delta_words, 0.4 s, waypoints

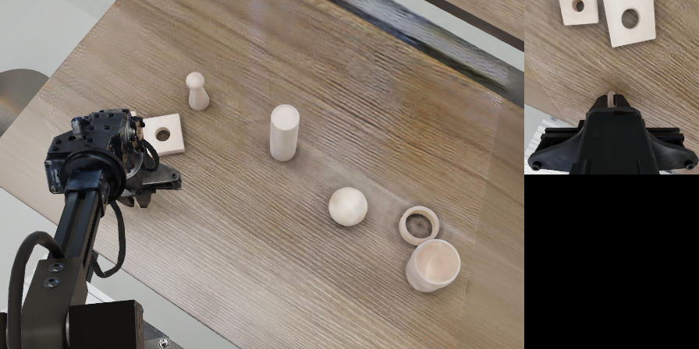R -131 706 225, 0 100 0, 100 0 -2, 7. Camera 748, 0 95 33, 100 0 0

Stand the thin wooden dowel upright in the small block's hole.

R left 7 up 32 away 27 tipnear 6 ccw 3 close 7
